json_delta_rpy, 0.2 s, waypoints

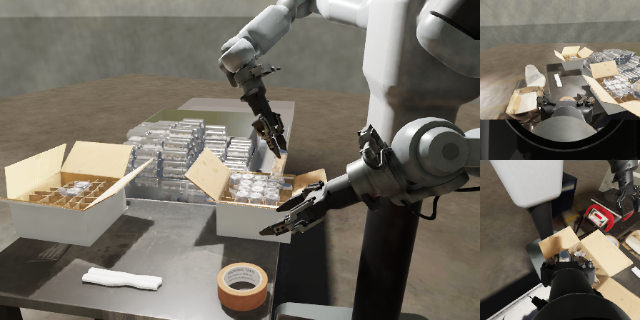R 289 -53 194, -45 35 -82, 54 84 6, 32. L 300 328 206, 79 -23 -56, -29 -96 -1, 89. Camera 283 920 553, 12 -92 -36, -99 -12 0

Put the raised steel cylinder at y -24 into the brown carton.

{"right": {"position": {"x": -7.0, "y": 21.2, "z": -1.6}, "rotation": {"roll": 2.1, "pitch": 5.6, "yaw": -1.3}, "grip": 0.00}}
